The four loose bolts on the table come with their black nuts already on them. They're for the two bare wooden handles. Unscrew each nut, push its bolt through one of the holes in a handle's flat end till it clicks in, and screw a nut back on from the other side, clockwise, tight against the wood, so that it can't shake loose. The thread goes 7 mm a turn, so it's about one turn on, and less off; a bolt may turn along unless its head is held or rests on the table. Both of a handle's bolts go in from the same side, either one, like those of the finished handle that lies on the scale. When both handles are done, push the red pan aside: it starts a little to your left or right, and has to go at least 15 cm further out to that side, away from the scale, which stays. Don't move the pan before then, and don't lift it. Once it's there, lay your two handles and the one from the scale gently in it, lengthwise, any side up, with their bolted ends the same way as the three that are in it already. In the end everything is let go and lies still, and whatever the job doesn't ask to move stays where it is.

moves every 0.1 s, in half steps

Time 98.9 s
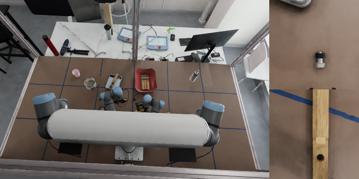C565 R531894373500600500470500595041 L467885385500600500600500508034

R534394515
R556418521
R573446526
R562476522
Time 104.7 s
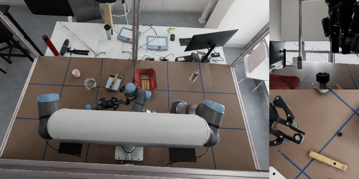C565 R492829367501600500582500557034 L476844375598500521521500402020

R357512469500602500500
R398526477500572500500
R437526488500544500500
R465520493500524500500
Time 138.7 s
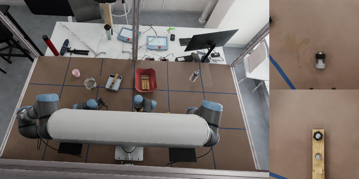C565 R511883367500600500530500405041 L414885357500600500578500437034

L534548543
L529566535
L522576526
L513570515
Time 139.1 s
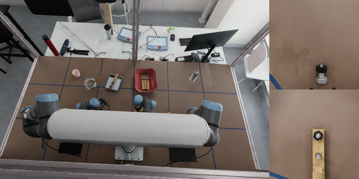C565 R511883367500600500530500405041 L417892361500600500578500437034

L509560507
L506544503
L504528502
L502516502502500500466
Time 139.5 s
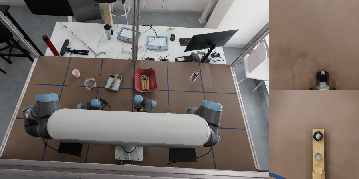C565 R511884367500600500530500405041 L418898362500600499578500437034

L502508502502500500466
L502504502502500500466
hold
L502494500500500500475
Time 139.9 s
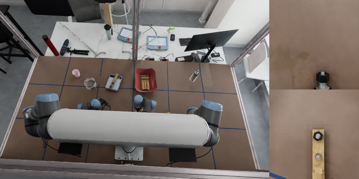C565 R511884367500600500530500405041 L418898362500600500578500437020

L502484500500500500480
L500448500500500500480
L502410500500500500480
L510358503501504492490
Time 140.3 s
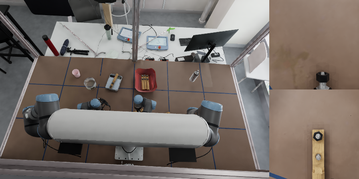C565 R512884367500600500530500405041 L418893362500600501578500437020

L520318504503508484490
L547286510509516463490
L570268516515524446490
L594280522522532428490
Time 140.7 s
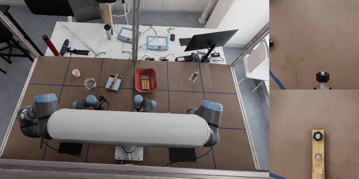C565 R512884367500600500530500405041 L424870363513599503574492433020

L615296526528538415490
R500484500500500500493 L625340527536540408490
R500468500500500500493 L631380528541540404490
R500424500500500500493 L631420528547538403490
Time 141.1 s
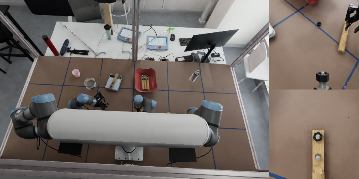C565 R512882368500600500530500405039 L439850367550586511556478420020

R498384500 L629450528551536403490
R498338500 L629468528556532405490
R498302498 L631478526560530404490
R488278497498486500500 L629482526562524404490
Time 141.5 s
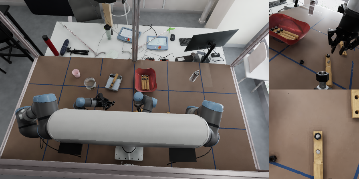C565 R511865368500600500530500405034 L456846371581556518534480408020

R480266496498474500500 L629484526564520404490
R453282492500442500500 L617486526558514412490
R431304490500416500500 L604488523553508421490
R406352486500386500500 L578490517541504440490
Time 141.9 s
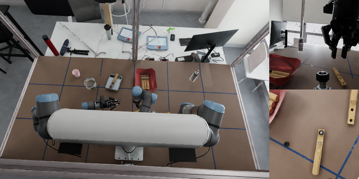C565 R506839367500600500549500413034 L470845374596517521523493403020

R388394484500366500500 L555492511530502457490
R376434483500352500500 L533494507520502474490
R370464480500344500500 L518496504511500485490
R370482482500346500500 L510498501505500493490
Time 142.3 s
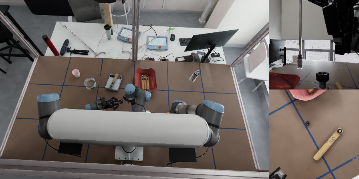C565 R493829366500600500589500455034 L475844375598501521521499402020

R374490481500352500500 L506498501
R394504486500376500500
R412516486498400500500
R441524489498432500500
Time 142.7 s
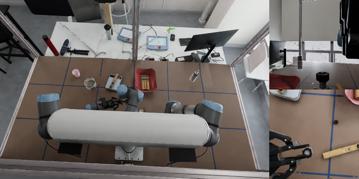C565 R480829364500600500600500507034 L476844375598500522522500402020

R461526491498458500500
R477520494500476500500
R488514495500488500500
R492508497
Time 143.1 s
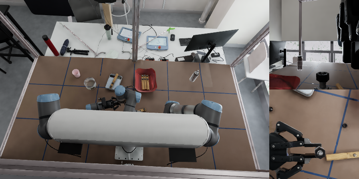C565 R476831364501600500598499520034 L476844375598500522522500402020

R496504496
R496502496
R496502496
R498502496
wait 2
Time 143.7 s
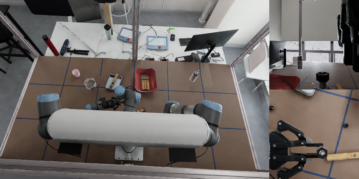C565 R476832363501600500598500521034 L476844376598500522522500402020

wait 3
R500498518
R497498534
R496498563500498500500
R494498589500496500500
R493502581
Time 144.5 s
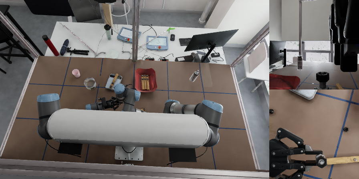C565 R475832369501600500597500522034 L476844376598500522522500402020

R496506567
R498516542
R500526526
R501526514
